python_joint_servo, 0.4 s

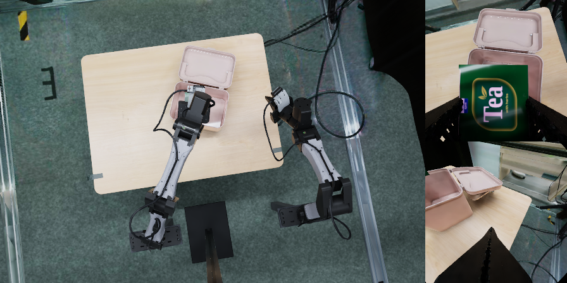R joints 3 98 61 3 -26 -16, 474 -212 146, 73 46 -51, 53 -85 -1, 0. L joints -30 126 132 -67 -11 -14, 475 74 203, 51 -7 -86, -22 -97 -5, 66. Camera 187 86 1456, 12 -5 -99, -16 -99 3
right.servo_j([0.049, 1.715, 1.065, 0.059, -0.451, -0.272])
right.gripper.move(0.000)
left.servo_j([-0.528, 2.195, 2.300, -1.165, -0.188, -0.240])
left.gripper.move(0.066)

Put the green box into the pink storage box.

right.servo_j([0.076, 1.805, 1.091, 0.206, -0.510, -0.253])
left.servo_j([-0.501, 2.270, 2.448, -1.137, -0.091, -0.142])
left.gripper.move(0.025)
